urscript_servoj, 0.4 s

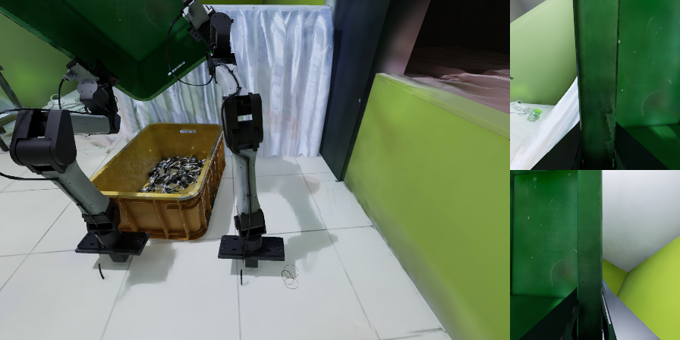R joints 19 103 115 32 -21 -30, 423 -17 743, 51 57 65, 16 -80 58, 16. L joints 7 77 52 66 -17 -25, 377 329 576, 68 39 62, 3 -86 50, 16. Camera -450 -256 732, 81 3 -58, 4 -100 0
servoj([0.3355, 1.7901, 2.0055, 0.5506, -0.3749, -0.5211]) # right
rq_move(212) # right
servoj([0.1278, 1.3399, 0.9082, 1.1460, -0.3030, -0.4435]) # left
rq_move(213) # left

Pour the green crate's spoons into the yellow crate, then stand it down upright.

servoj([0.3426, 1.7407, 2.0204, 0.6838, -0.3889, -0.5254]) # right
rq_move(255) # right
servoj([0.1352, 1.3727, 0.9727, 1.2690, -0.2456, -0.4605]) # left
rq_move(255) # left
